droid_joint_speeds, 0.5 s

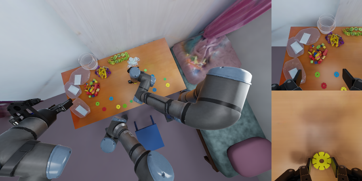R joints -45 -105 -124 -40 90 45, 422 -66 13, 0 0 -100, 0 -100 0, 48. L joints -43 -52 -111 -86 70 42, 369 369 422, 48 1 -88, 1 -100 -1, 88. Camera 249 -14 890, 9 -3 -100, -35 -94 -1

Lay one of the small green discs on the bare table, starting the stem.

[0.00, 0.05, 0.02, -0.07, 0.00, 0.00, 0.58, 0.00, 0.00, 0.00, 0.00, 0.00, 0.00, 0.00]
